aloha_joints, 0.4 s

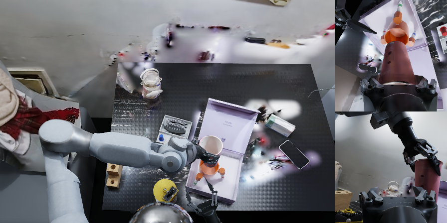R joints -81 27 -38 118 -13 29 61, 287 -119 214, 89 42 19, 38 -89 25, 81. L joints -19 -66 65 -117 52 -20 54, 404 -179 268, 38 -56 -74, 71 69 -16, 82. Camera -31 -5 1344, 49 0 -87, 3 -100 1
[-0.330, -1.154, 1.133, -2.043, 0.907, -0.350, 0.942, 0.80, -1.405, 0.471, -0.664, 2.058, -0.230, 0.503, 1.065, 0.80]

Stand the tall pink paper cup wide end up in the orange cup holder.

[-0.320, -1.265, 1.201, -2.021, 0.963, -0.332, 1.039, 0.74, -1.429, 0.428, -0.724, 2.062, -0.185, 0.540, 0.963, 0.75]
